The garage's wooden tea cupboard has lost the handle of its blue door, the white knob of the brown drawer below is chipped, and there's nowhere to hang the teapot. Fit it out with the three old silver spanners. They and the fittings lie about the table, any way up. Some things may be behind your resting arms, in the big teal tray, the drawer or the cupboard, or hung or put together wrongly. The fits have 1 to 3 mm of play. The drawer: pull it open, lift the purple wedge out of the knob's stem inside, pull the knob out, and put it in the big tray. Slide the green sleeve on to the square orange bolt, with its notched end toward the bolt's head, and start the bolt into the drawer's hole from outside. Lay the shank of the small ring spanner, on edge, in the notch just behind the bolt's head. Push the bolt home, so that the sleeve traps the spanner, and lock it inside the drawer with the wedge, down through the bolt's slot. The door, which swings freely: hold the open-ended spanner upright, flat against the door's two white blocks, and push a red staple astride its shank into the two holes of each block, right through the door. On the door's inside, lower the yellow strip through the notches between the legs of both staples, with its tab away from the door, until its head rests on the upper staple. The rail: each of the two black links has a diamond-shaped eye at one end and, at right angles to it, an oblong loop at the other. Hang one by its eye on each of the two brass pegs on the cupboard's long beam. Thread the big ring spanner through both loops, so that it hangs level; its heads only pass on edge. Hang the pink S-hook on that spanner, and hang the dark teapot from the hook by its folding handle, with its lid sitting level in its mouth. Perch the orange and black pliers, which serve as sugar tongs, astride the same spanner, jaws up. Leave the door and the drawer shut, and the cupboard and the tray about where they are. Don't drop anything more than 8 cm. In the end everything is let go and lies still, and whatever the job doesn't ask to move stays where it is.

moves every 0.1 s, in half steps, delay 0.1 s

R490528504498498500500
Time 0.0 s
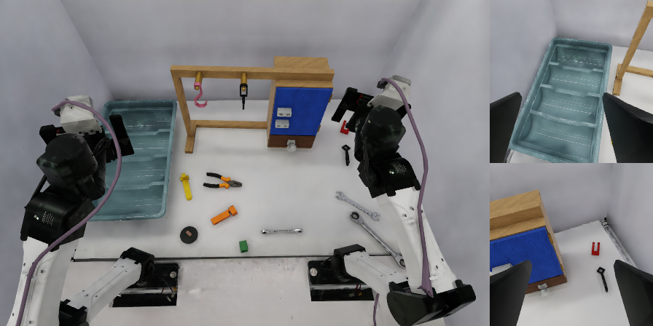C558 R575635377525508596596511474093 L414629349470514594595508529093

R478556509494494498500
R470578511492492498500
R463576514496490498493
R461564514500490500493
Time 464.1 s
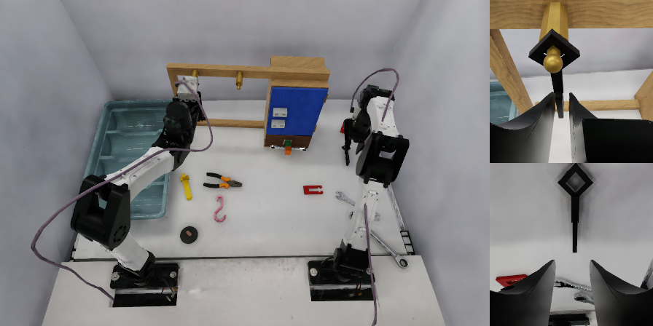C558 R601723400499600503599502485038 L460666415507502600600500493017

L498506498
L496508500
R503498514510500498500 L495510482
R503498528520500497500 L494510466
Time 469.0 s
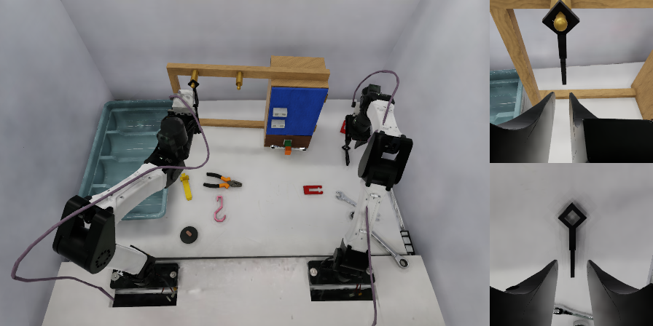C558 R603724408503598521599500485033 L458666402507501600600500493017

R498552498494500502500 L500506502
R498552498494500502500 L500506502
R498554496492500502500 L500506502
R498552492492500502500 L500506502
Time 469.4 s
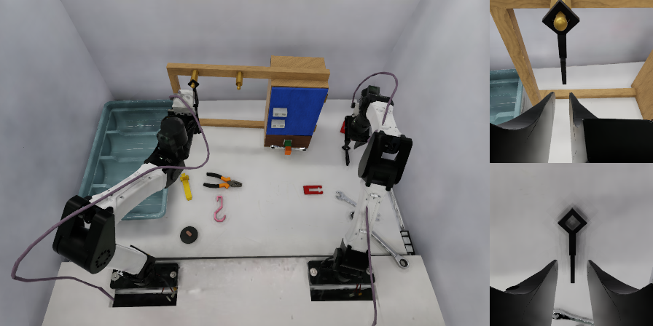C558 R603726409503597522599500485033 L458666402507501600600500493017

R498548492492500502500 L500506502
R498548490490500502500 L500504502
R498544492490500502500 L500504502
R498542492490500502500
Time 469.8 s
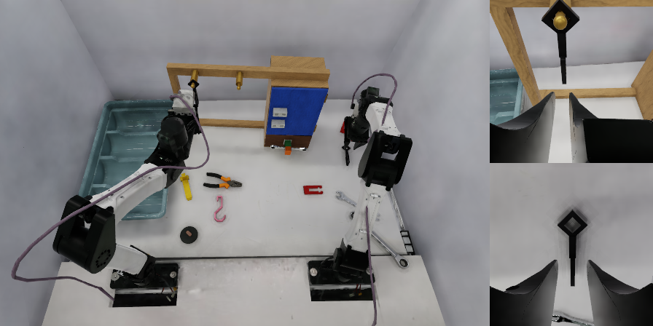C558 R603727409503597522599500485033 L458666402507501600600500493017

R498542492492500502500
R498542492490500502500
R498542492490500502500
R498542492490500502500
R498542492490500502500
R498542492490500502500
R498542492490500502500
R498542492490500502500
R498540492492500502500
R498532494492500502500
R498516496
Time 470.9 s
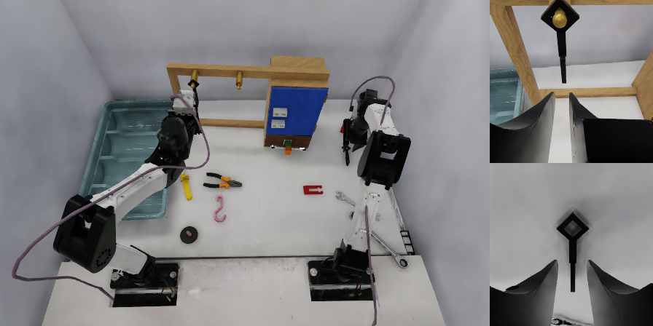C558 R603731408502598520599501485033 L459666402507502600600500493017

R498506498
R498504498
hold
hold
hold
R498504498
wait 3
R500510498
R500514500
R500518500
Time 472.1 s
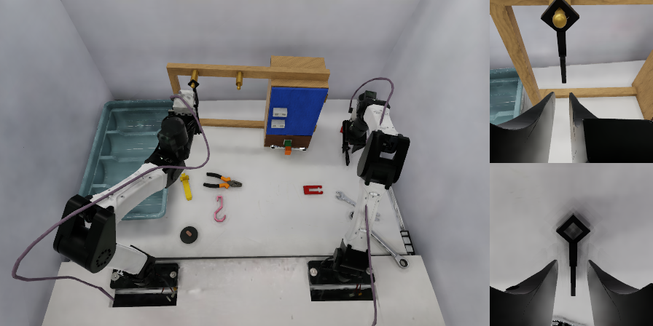C558 R603732408502598519599501485033 L459666402507502600600500493017

R500518502
R500518502
R500520502
R500518500
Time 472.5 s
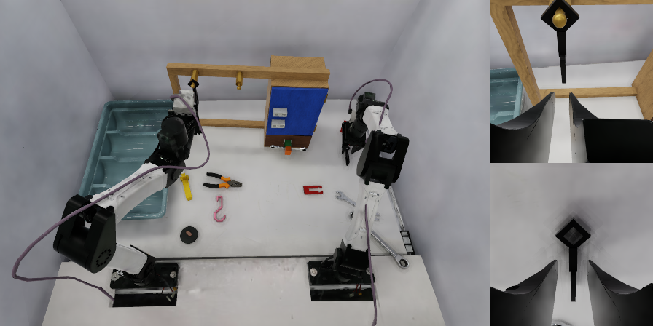C558 R603734408502598518599501485033 L459666402507502600600500493017

R500514500
R500510500
R500506500
R500504500
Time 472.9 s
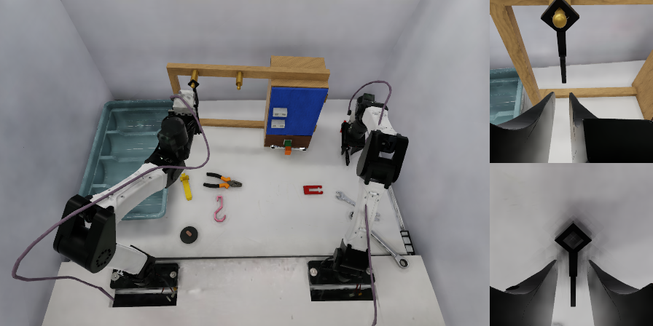C558 R603736408502598518599501485033 L459666402507502600600500493017

R500504500
R500504498
R500504498
R500504498
R500504498
R500504498
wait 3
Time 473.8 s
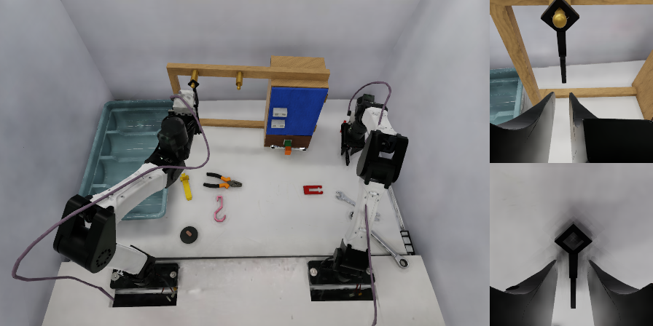C558 R603736408502598518599501485033 L459666402507502600600500493017

hold
hold
R500498500502500500467
R500498500502500500467
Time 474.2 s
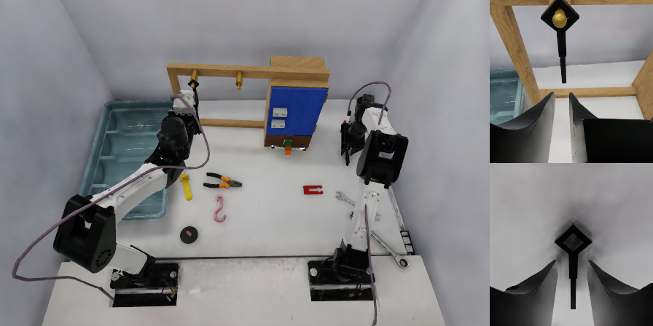C558 R603736408502598518599501485027 L459666402507502600600500493017

R500498500502500500479
R500496502502500500492
R500496502502500500492
R500496502502500500492
R500484500 L485500475
R500472500 L470500449498500500500
R500462500 L457500426496500500500
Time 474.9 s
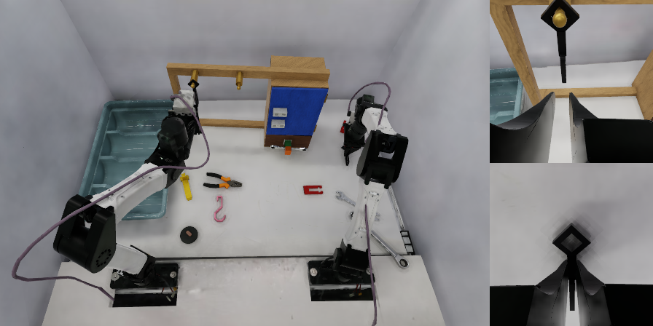C558 R603737408502598518599501485008 L458667401507502600600501493017

R498442498 L448488412496500498500
R496422498 L444484413
R496404500506500500492 L444500416492500498500
R478390497520500501492 L463516444490502500500
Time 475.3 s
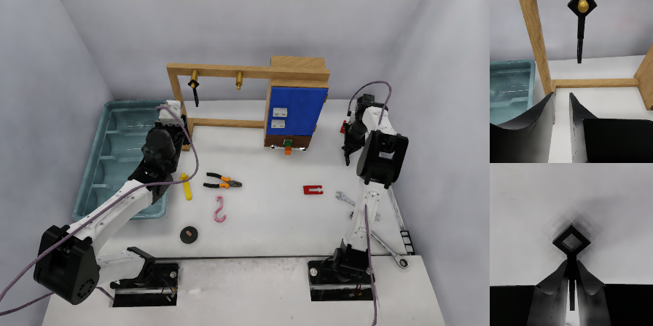C558 R603735407501599516599501485008 L451663389506501600600500494017

R461384484530500503492 L483524469490504500500
R463396484528500503492 L498528490490504500500
R452396496540500502492 L502532496490504500500
R440410511548498502492 L500522496494502498500
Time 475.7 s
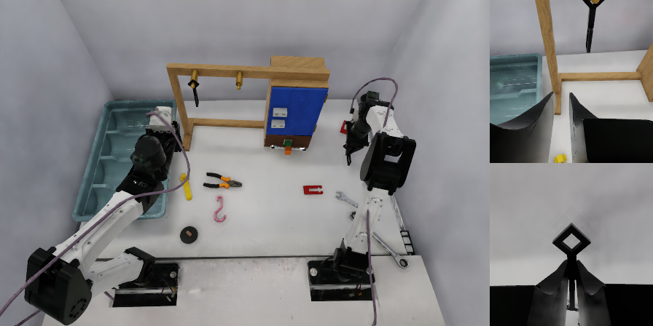C558 R600724402500597522599504485009 L447663383506503600600501494017

R438434501542498504492 L500518498
R430424505548498504492 L500516498
R431410521556498503492 L500514498
R437416519552500502492 L500514498
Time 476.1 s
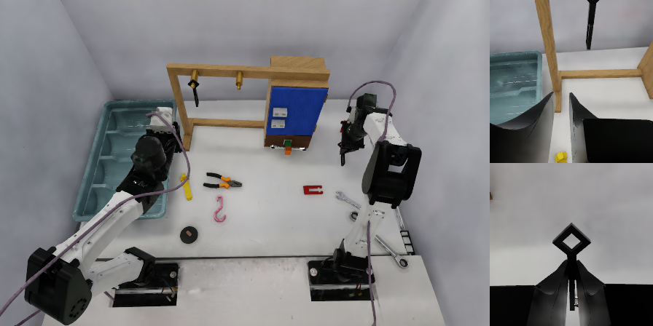C558 R591719398498593536599508486009 L447664383506505600600501494017

R429410523554500501492 L500514498
R427410527556500501492 L500514498
R431422523552500502492 L500514498
R429418523552502500492 L500514498
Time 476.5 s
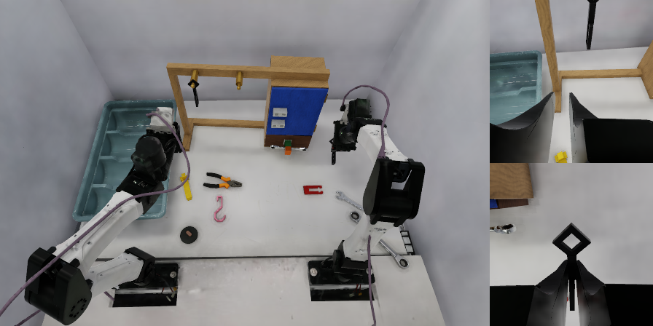C558 R580712396495585553599511490009 L447664383506505600600502494017

R429412527556504499492 L500510498
R437414527552506498492
R433410525554506498492
R435406529556508497492
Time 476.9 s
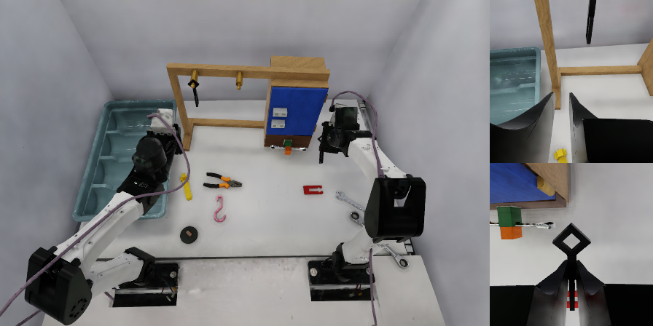C558 R567706395493575566599513495009 L447666383507506600600501493017

R437410527554510498492 L500496500
R433408527556510499492 L500496500
R433404529556512499492 L500496500
R437404527556512499492
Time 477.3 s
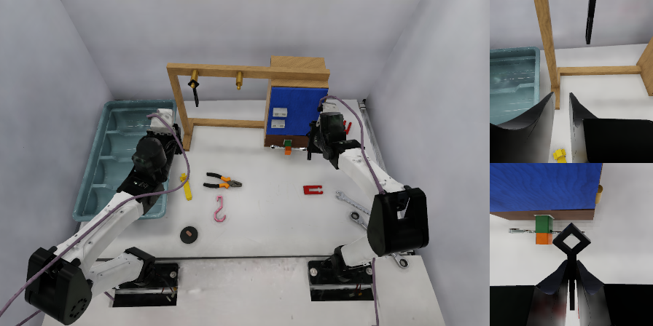C558 R555700395493562578599512499009 L447666383507506600600500493017

R433400527558512499492 L498496500
R433396525558514499492 L498496500
R435396525558514501492
R435392523558514501492
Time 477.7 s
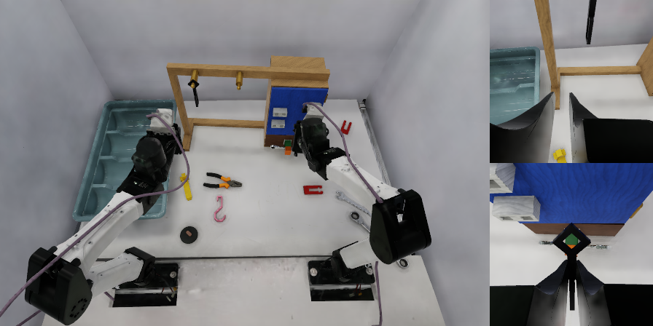C558 R543694396493548588600509503009 L447666383507506600600500493017

R437394521558516503492
R437398519556516501492
R435404517554516499492
R435412515552516498492
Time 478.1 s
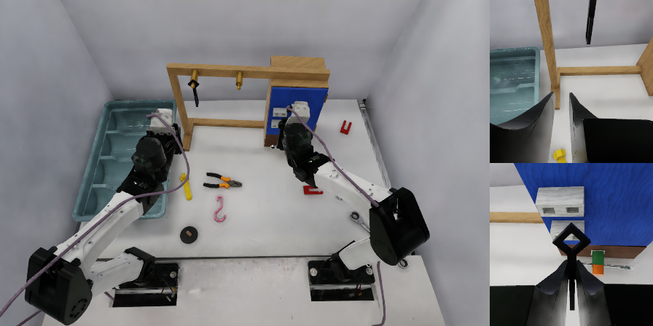C558 R530685397493528596600508504009 L447666383507506600600500493017

R435410513550516498492
R434402509552516500492
R434392507552516502492
R436384507552516506492
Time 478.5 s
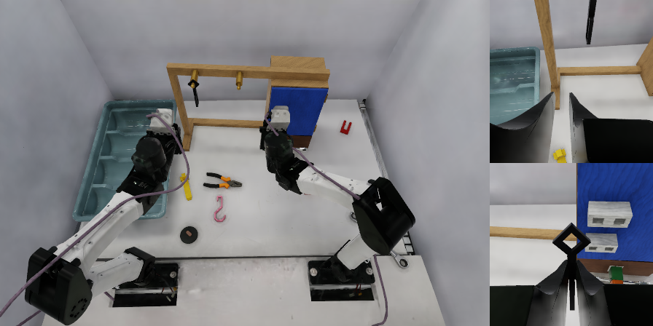C558 R517682397495513599600502505009 L447666383507506600600500493017

R434374503554516507492
R434372497554516507492
R434376491552516508492
R451390490542514508492
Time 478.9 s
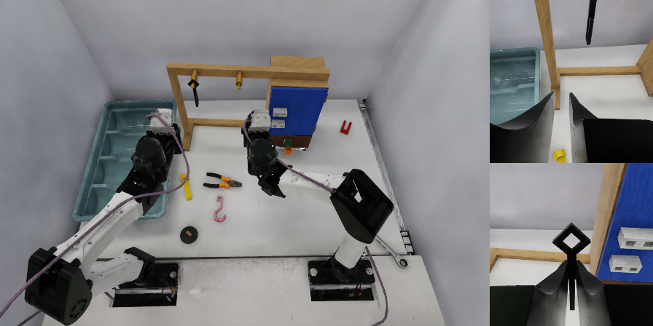C558 R505674397496493600600497504009 L447666383507506600600500493017

R462396494539514510492
R472402497535514510492
R470410499533512511492
R472426495526508507492
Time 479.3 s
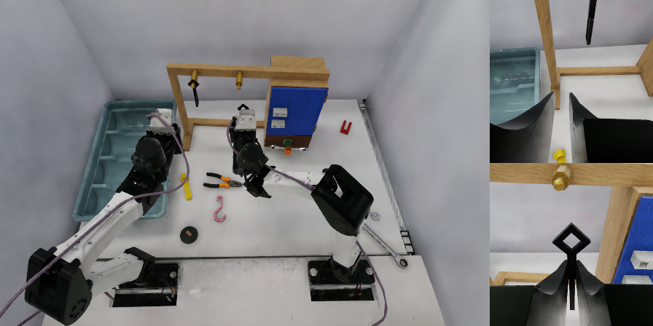C558 R497666397500478598600497499009 L447666383507506600600500493017

R484440503520506507492
R494446510516506507492
R499450516512504509492
R501456518510504508492
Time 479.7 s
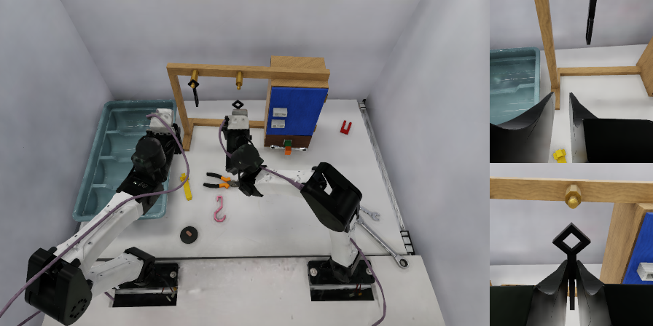C558 R494662398501472596600497498009 L447666383507506600600500493017

R499462518508502508492
R501464524508502506492
R499466524508502506492
R497468518506500506492
